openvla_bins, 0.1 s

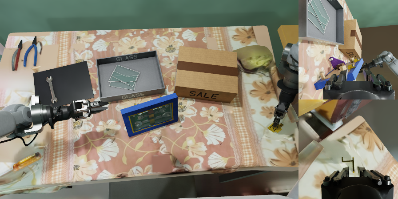R 510 97 914, 6 78 62, -61 52 -59, 24. L -159 23 812, 93 -16 33, 23 -43 -87, 41. Camera 916, 0 -41 -91

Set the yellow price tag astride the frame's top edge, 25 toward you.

128 128 128 128 128 128 67 128 128 128 128 128 128 120
